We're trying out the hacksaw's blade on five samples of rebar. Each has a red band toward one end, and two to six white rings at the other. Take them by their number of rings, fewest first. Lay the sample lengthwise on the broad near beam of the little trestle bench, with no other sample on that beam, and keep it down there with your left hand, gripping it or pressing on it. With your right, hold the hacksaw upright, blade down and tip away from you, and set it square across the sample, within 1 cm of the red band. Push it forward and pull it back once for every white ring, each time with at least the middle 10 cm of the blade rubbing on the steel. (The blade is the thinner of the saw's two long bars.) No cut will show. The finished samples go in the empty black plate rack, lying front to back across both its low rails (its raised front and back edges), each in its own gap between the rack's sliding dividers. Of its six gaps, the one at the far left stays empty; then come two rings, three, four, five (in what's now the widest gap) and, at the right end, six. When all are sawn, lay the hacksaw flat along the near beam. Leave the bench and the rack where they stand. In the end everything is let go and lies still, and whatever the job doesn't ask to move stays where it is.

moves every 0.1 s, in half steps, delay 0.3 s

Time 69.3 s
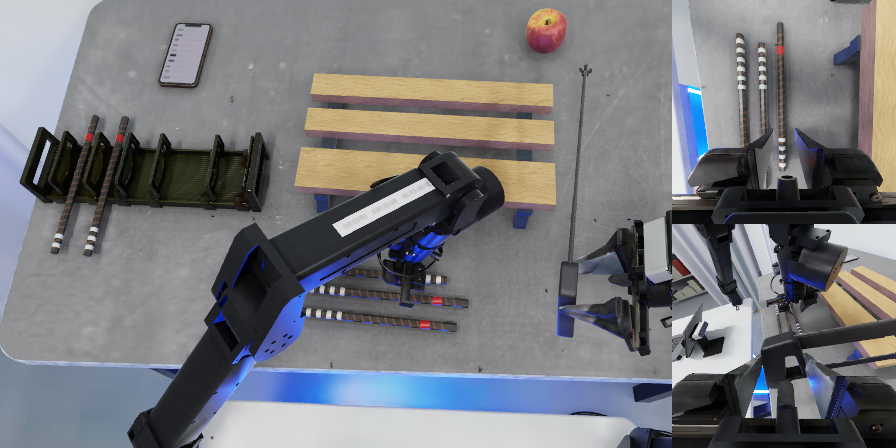C565 R552678310416552511527524593056 L500706329470595504514500599030

L496500500
hold
hold
hold
hold
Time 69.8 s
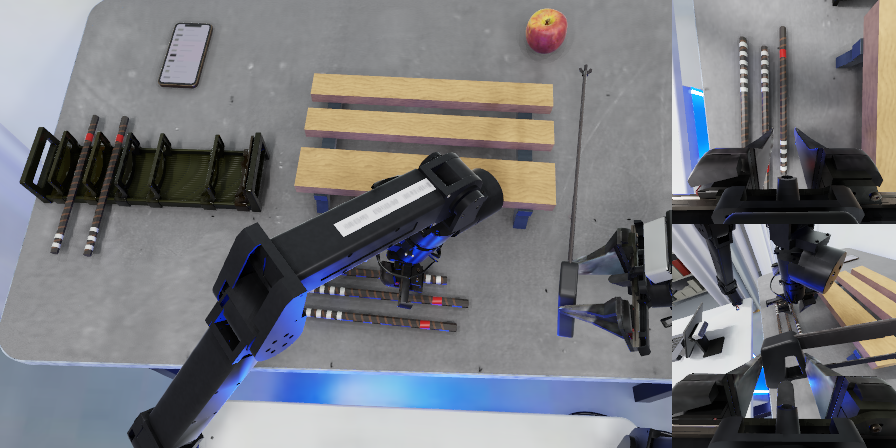C565 R552678310416552511527524593056 L499706329468595503514501599030

L498518500
L498536498
L502542502
L506542504
L506534504
L504528504
L504514504
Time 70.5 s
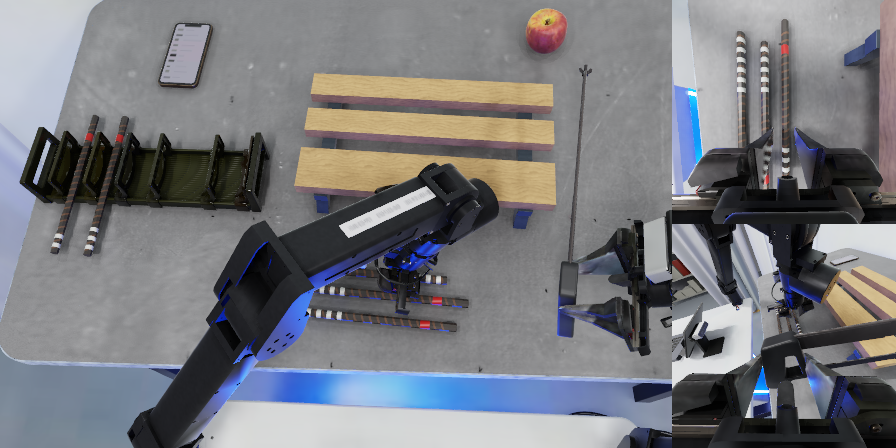C565 R552678310416552511527524593056 L498713328467594503513502599030

L504506504
L504502502
L502500502
L502500502502502498470
L502500502500502500470
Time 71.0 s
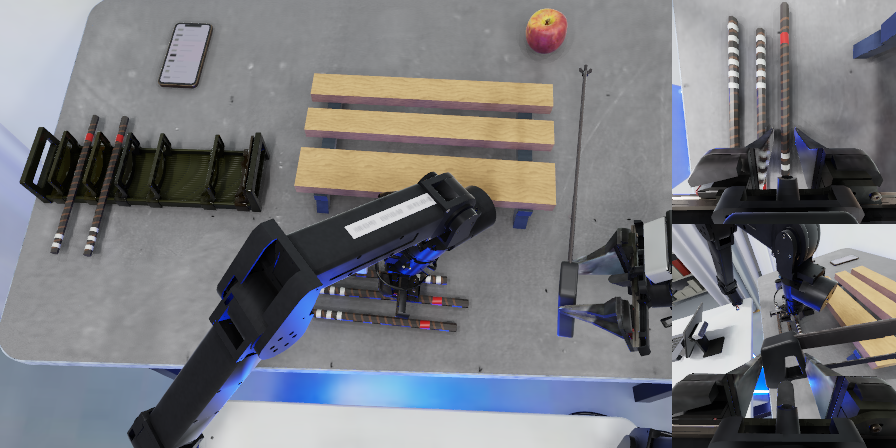C565 R552678310416552511527524593056 L498717328467594503513502599030

L502498500500500498484
L502498498500500498489
L502500500500500498489
L502500500500500498489
hold
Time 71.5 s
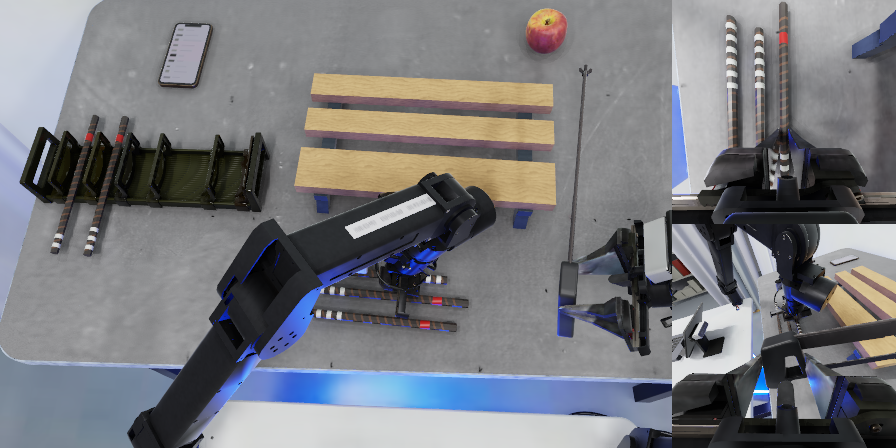C565 R552678310416552511527524593056 L498717329467594504514501599012

hold
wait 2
L502476500
L502454498
L483416487502508500490
L461386478508518504490
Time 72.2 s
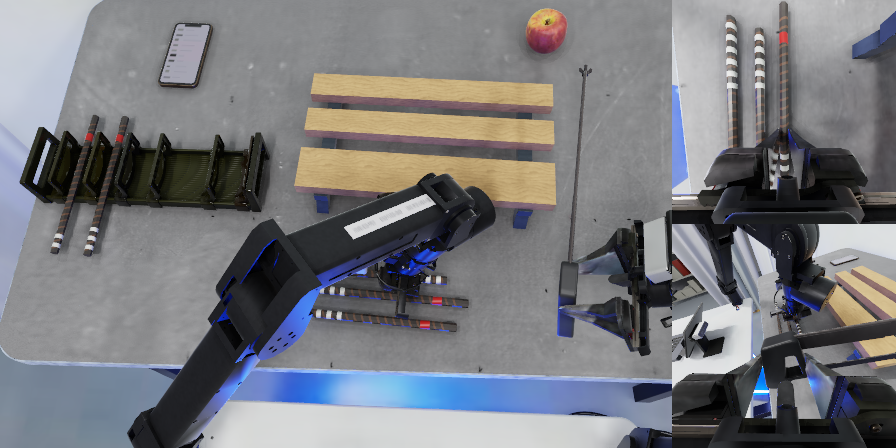C565 R552678310416552511527524593056 L498717329468595503514501599012

L453394486510534507490
L454418502511546509490
L463452520509568510490
L473470527509586510490
L484478539509596510490
